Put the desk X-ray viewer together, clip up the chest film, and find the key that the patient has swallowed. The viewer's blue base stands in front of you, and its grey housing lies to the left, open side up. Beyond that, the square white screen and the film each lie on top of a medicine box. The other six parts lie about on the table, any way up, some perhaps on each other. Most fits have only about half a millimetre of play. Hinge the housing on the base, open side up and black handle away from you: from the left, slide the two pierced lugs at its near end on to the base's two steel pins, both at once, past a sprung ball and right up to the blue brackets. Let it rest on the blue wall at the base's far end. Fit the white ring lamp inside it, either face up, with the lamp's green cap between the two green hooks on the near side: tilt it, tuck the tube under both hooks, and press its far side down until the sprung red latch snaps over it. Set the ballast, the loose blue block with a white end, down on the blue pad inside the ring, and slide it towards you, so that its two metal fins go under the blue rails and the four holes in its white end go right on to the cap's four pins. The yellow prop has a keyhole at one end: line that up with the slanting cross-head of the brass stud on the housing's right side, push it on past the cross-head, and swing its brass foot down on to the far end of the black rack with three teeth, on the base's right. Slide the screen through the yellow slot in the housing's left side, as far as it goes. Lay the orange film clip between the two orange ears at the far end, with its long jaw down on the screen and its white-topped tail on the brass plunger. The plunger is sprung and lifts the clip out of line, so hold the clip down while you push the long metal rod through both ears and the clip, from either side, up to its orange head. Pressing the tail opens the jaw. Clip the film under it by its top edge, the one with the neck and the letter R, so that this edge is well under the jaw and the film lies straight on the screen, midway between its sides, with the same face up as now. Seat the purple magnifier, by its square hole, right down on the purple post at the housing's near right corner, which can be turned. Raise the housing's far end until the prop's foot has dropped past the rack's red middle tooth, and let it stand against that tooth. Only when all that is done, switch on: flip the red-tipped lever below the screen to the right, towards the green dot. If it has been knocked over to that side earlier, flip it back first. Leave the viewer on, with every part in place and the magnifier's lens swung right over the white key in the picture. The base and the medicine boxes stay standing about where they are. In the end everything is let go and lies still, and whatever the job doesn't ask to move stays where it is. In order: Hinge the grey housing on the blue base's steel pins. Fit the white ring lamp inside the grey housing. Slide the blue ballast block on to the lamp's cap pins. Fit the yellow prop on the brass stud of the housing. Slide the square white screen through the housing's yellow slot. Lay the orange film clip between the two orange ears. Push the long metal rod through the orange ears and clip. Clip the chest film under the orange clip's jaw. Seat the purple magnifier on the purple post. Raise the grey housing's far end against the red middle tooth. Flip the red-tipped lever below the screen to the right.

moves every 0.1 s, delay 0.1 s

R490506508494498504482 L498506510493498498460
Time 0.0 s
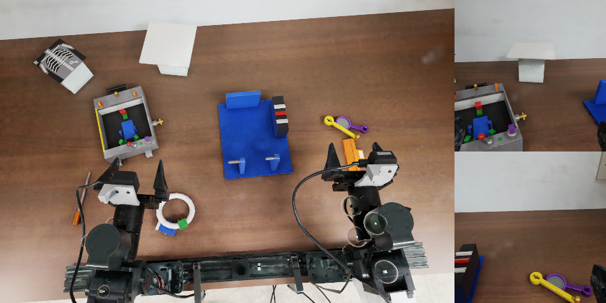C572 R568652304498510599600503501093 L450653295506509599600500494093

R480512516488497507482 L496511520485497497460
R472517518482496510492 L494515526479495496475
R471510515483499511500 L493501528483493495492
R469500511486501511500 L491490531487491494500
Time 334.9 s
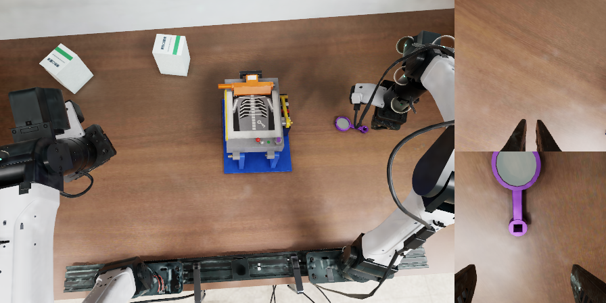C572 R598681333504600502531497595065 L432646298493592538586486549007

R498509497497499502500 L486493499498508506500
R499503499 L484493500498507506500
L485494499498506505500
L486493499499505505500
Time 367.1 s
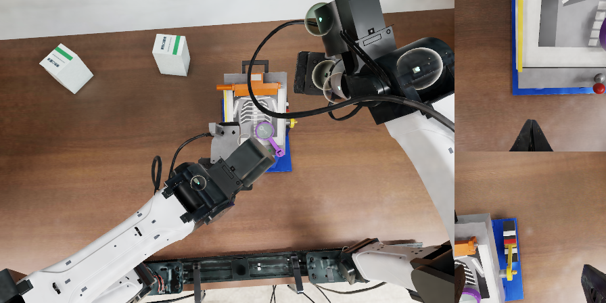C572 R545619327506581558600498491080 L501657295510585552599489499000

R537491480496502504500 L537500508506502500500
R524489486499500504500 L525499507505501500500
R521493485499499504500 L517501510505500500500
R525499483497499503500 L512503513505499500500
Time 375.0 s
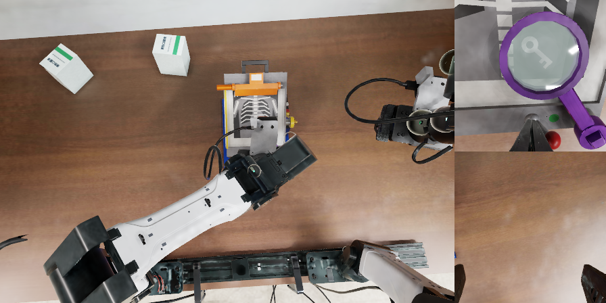C572 R587642307506594534598501480080 L519666304510581557599490496000

L503500499
L500484491501501497500
L496468484502501495500
L493457476502501495500
L488450473502500495500
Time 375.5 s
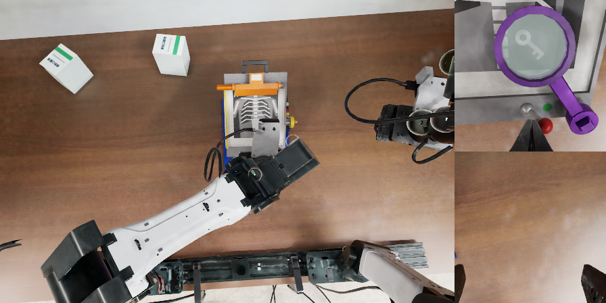C572 R587642307506594534598501480080 L520662301513581557599488494000

L487468484501498498500
L487490493
L486507499499497504500
L485513499498498506500
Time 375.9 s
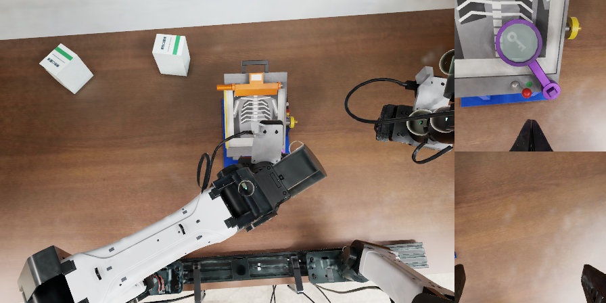C572 R587642307506594534598501480080 L521651296518579558598482493000

L485514499498498507500
L485513499498498507500
L485513499498498507500
L486512499498498506500
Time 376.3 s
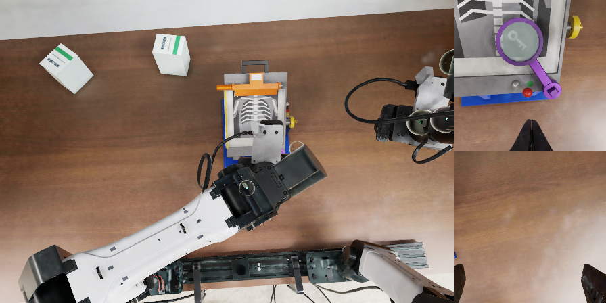C572 R587642307506594534598501480080 L521652295518580557598483493000

L486511499499498506500
L486511499499498506500
L487510500499498505500
L489509501499498504500
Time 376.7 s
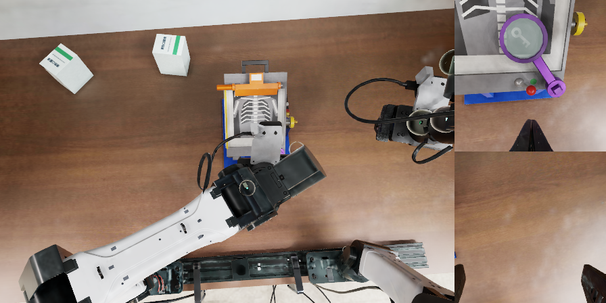C572 R587642307506594534598501480080 L520652295517581557599484493000

L490508500500499504500
L493505500
L495503501
L498500502
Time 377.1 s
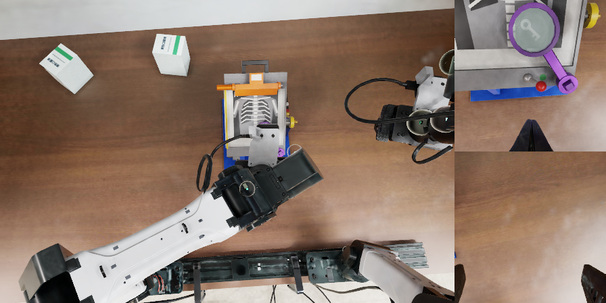C572 R587642307506594534598501480080 L518655294514582556599488494000

L499499501
hold
hold
hold
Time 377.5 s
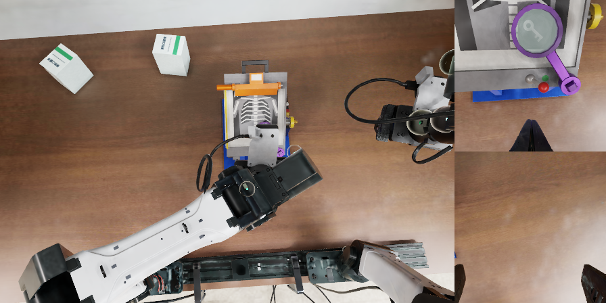C572 R587642307506594534598501480080 L518655295513581557599488494000

hold
hold
hold
hold
